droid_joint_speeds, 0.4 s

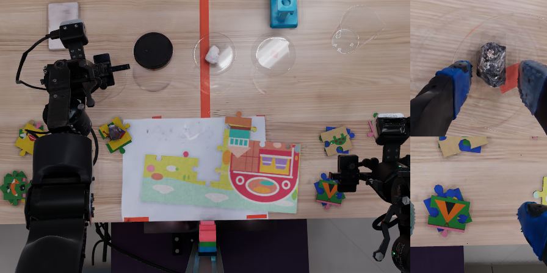R joints -24 32 16 113 33 0 -76, 189 -280 124, 27 -3 -96, -1 -100 3, 67. L joints -38 -11 6 28 -14 2 46, 394 227 25, 34 5 -94, 16 -99 1, 29. Camera 160 3 848, 11 0 -99, -2 -100 0

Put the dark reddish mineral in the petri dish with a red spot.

[0.00, 0.00, 0.00, 0.00, 0.00, 0.00, 0.00, 0.30, 0.38, -0.15, 0.02, 0.92, -0.04, -0.24, 0.52, 0.68]
